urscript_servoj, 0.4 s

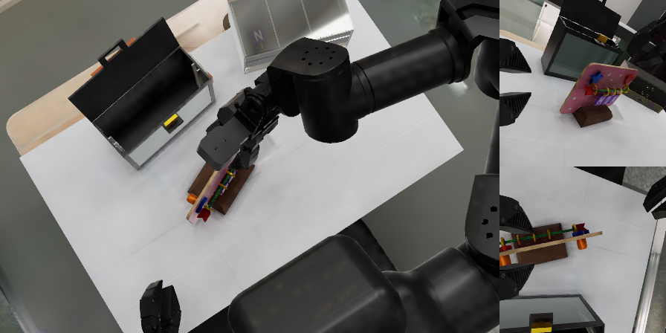R joints -62 -51 78 -131 -18 60 53, 345 -56 198, -4 34 -94, 97 23 5, 39. L joints -39 84 -122 -135 -8 20 48, 203 176 132, 78 -44 -45, -60 -30 -75, 25. Camera 145 22 1338, 14 -9 -99, -54 -84 0
servoj([-1.0736, -0.8884, 1.3606, -2.2890, -0.3175, 1.0387, 0.9257]) # right
rq_move(162) # right
servoj([-0.6769, 1.4700, -2.1316, -2.3590, -0.1437, 0.3447, 0.8415]) # left
rq_move(196) # left

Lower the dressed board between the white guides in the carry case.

servoj([-1.1529, -0.8133, 1.4488, -2.2212, -0.2566, 0.9591, 1.0311]) # right
rq_move(161) # right
rq_move(197) # left
